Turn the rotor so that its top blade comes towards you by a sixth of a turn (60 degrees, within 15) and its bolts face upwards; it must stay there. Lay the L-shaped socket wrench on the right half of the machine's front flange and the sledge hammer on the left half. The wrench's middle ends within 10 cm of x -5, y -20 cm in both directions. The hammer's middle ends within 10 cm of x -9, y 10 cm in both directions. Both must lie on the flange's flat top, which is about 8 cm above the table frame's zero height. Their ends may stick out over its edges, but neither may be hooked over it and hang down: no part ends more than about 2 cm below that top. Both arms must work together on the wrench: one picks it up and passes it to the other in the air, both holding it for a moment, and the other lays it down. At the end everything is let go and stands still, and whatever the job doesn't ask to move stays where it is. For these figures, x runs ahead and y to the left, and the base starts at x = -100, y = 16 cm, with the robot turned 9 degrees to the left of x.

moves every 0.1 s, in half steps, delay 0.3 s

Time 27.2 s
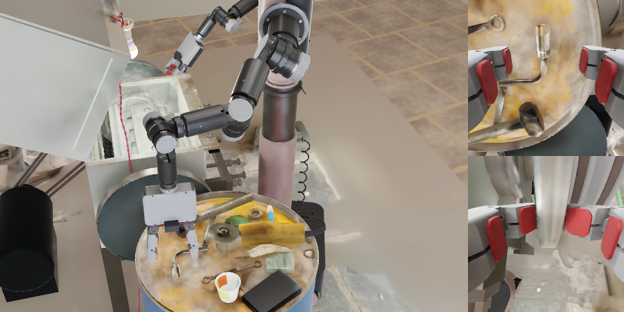C537 R415849847441579484475501597015e530759891 L451822552499600499401499486106e500721590 E524560

R508526502
R508520503
R505520504499500502500
R505526504
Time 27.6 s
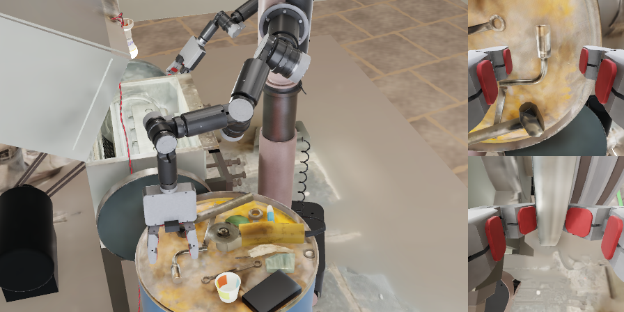C537 R416853847439577484475501597015e534762889 L451822552499600499401499486106e500721590 E524560

R506520502
R504518501501500503500
R506522502
R506520502
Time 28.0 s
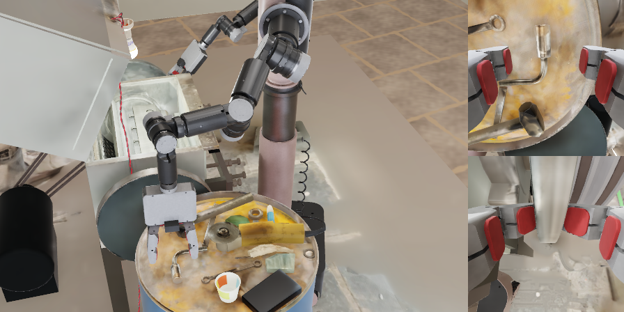C537 R417858848438577483475501597016e536764887 L451822552499600499401499486106e500721590 E524560

R501516503499500502500
R501512503
R504510501
R506500502500500500528
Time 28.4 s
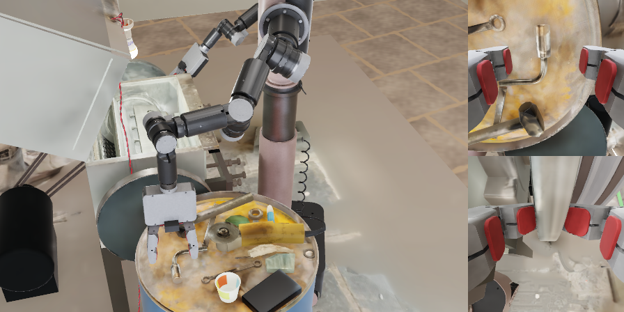C537 R418861848436575484475500597015e538766885 L451822552499600499401499486106e500721590 E524560

R508494503500500500530
R506494502500500500533
R503494503500500500524
R503480503498502499506
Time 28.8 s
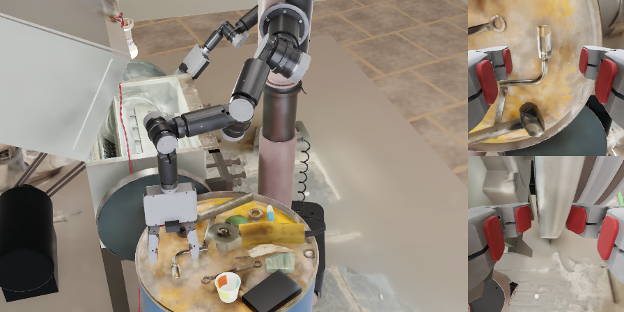C537 R419863848437576483474500597039e539767884 L451822552499600499401499485106e500721590 E524560

R503464503
R503438503501500498500
R503418503
R504408501503500492500
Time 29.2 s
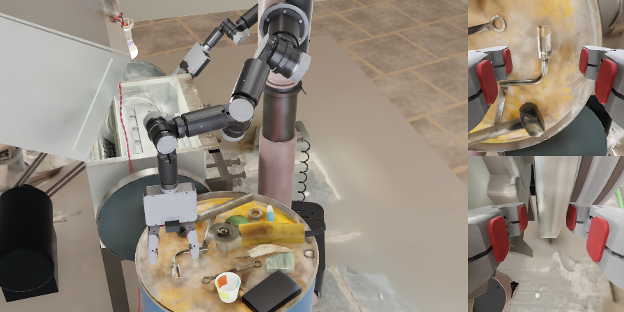C537 R419860848437575483475500597065e540766886 L451822552499600499401499485106e500721590 E524560

R505408504505500485500
R499404502505500485500
R499404502504500487500
R499404502502500486500
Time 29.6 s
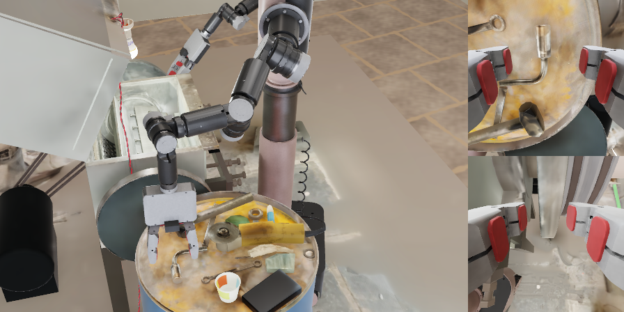C537 R422842849441580485475500597066e535757895 L451822552499600499401499486106e500721590 E524560

R499402502503500484500
R499402502505500485500
R497402501504500487500
R494442500502500494500
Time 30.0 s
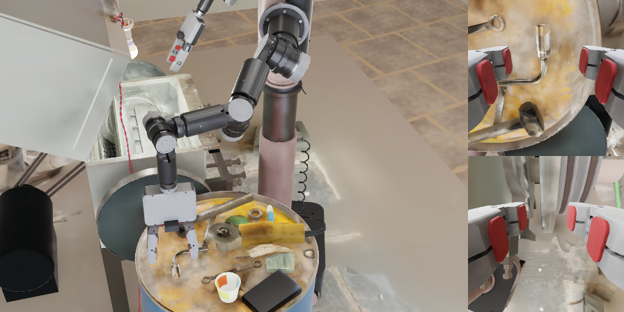C537 R424823850452587487475500597066e520743899 L451822552499600499401499486106e500721590 E524560

R492482498
hold
hold
hold
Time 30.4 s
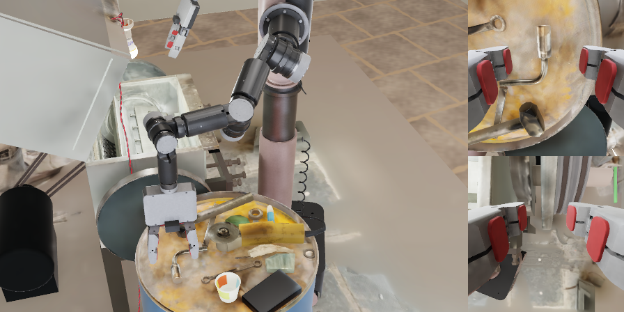C537 R423807849459590489474500597066e509732898 L451822552499600499401499485106e500721590 E524560

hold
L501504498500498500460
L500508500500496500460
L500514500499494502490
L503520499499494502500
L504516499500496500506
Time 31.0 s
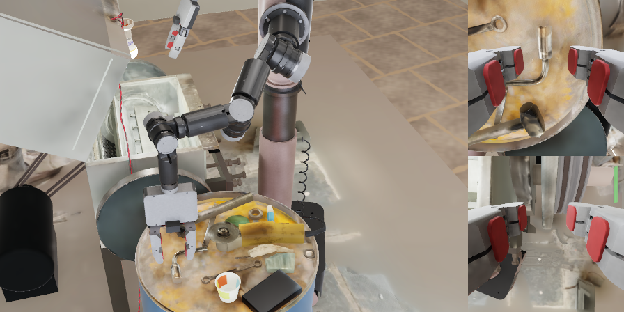C537 R423808849459591489474500597066e509732898 L452823552499600499401499484069e500721590 E524560

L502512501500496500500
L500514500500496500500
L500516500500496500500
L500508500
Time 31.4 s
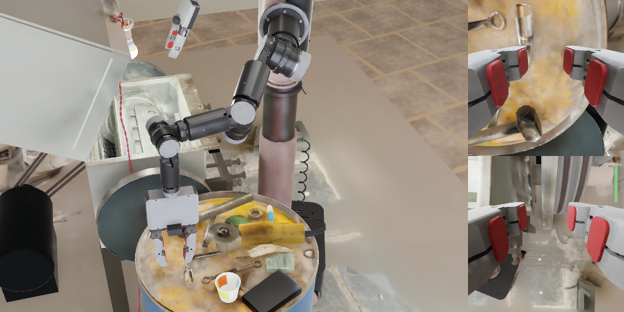C537 R423808849459591489474500597066e509732898 L452826552498600499402498480060e502723590 E524560

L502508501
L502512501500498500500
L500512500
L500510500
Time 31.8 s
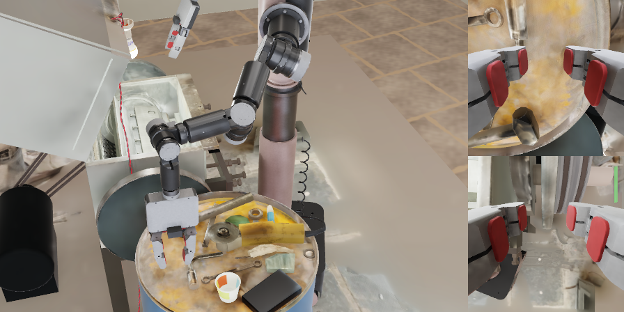C537 R423808849459591489474500597066e509732898 L452829552498600499402498478060e501724590 E524560

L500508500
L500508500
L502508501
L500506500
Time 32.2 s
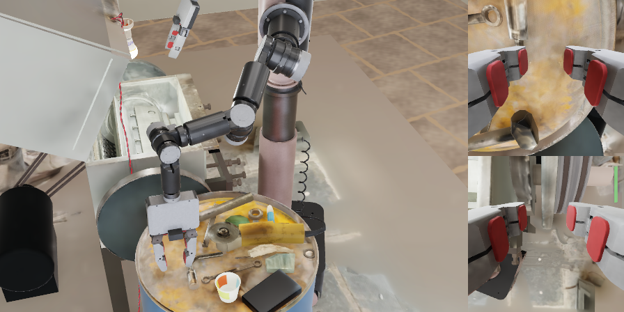C537 R423808849459591489474500597066e509732898 L452831552498600499403498477060e501725591 E524560

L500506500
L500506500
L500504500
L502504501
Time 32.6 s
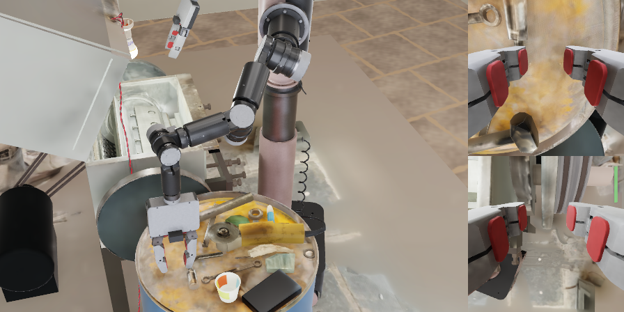C537 R423808849459591489474500597066e509732898 L452833552498600499403498477060e501726591 E524560

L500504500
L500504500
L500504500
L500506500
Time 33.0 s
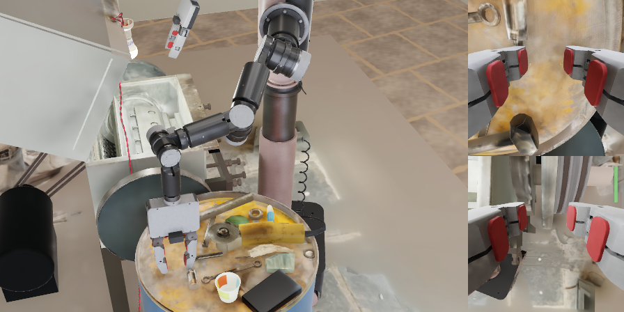C537 R423808849459591489474500597066e509732898 L452834552498600499403498477060e501726591 E524560

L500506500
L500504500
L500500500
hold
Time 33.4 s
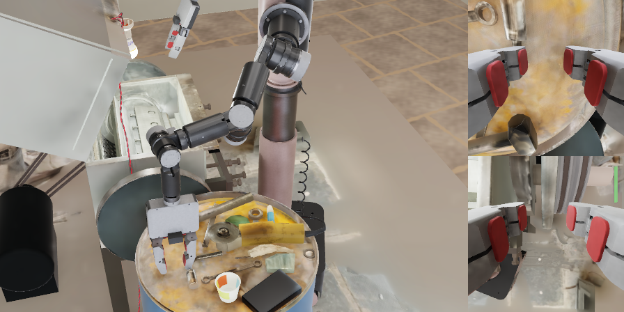C537 R423808849459591489474500597066e509732898 L452834552498600499403497476060e501726591 E524560

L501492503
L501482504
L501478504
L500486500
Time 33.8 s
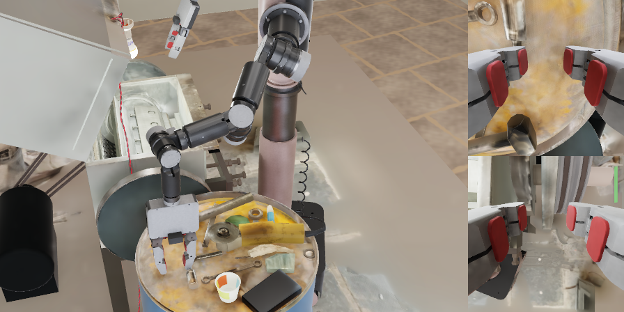C537 R423808849459591489474500597066e509732898 L452834552498600499403497476060e501726591 E524560

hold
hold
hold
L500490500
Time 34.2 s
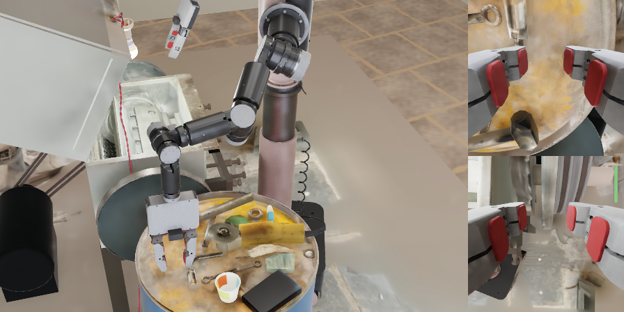C537 R423808849459591489474500597066e509732898 L452831552498600498403498477060e502726591 E524560

L500482500
L508476494500498500500
L516472490
L521484488500496500500
L523496487
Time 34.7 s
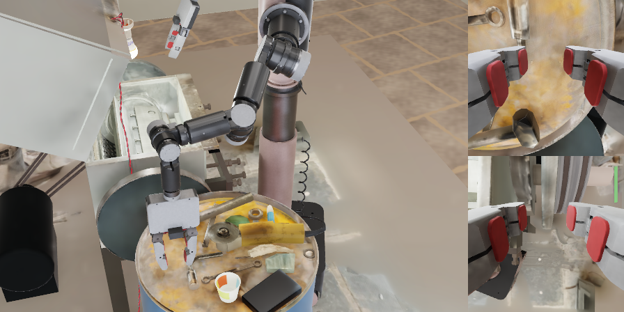C537 R423808849459591489474500597066e509732898 L452829552498600499403498477060e502725590 E524560

L526500485
L523500489501498498500
L520502490
L518502489502498501500
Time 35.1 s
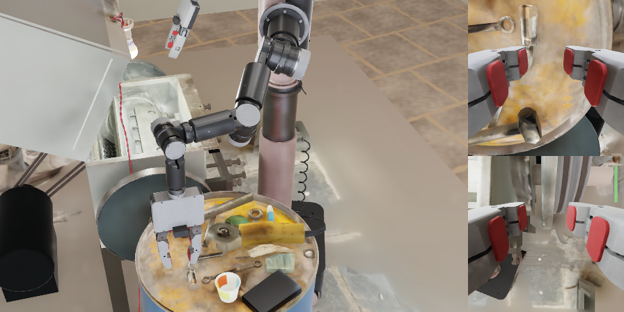C537 R423808849459591489474500597066e509732898 L457826550498600499403498475060e505724589 E524560

L518502489
L518500491501498498500
L513500494
L508506496
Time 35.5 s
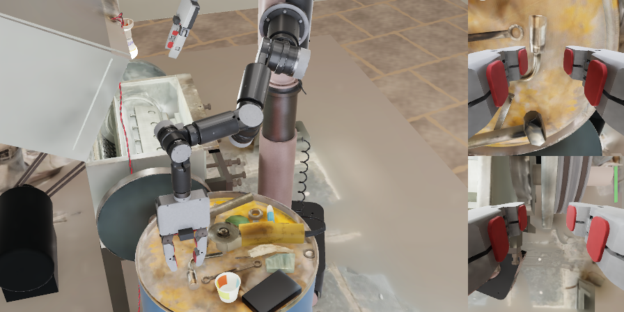C537 R423808849459591489474500597066e509732898 L461826548498600500403498474060e507724588 E524560

L508508496
L509508497
L508508496500498500500
L503508497
